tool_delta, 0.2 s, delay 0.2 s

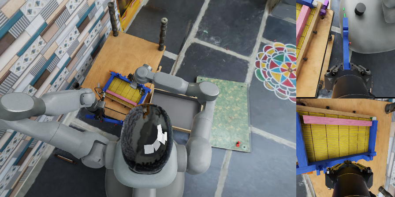R -104 1119 566, -31 89 32, -82 -42 39, 0. L -273 1157 297, 14 98 -14, -16 -12 -98, 20. Camera 1533, 2 93 36, 100 -2 0

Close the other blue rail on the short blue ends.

R501498502501501500500 L537444448502506523480
